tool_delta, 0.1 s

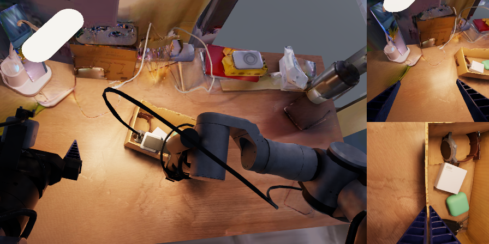R 169 805 188, -13 98 14, 29 -9 95, 7. L -118 635 178, 15 60 78, 99 -2 -17, 103. Camera 871, 23 91 34, 97 -24 0

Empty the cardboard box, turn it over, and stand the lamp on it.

R501510473510501513493
